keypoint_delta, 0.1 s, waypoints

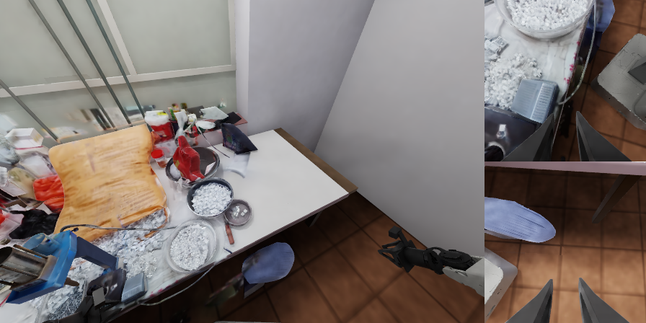R 597 722 227, -26 84 48, 88 -1 48, 30. L -439 724 50, 46 79 41, 68 -1 -74, 25. Base. Camera 833, 0 67 74, 100 1 0

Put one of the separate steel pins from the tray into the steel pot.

R501499502495500495503500501 L464496477502500498496500505 B500500500
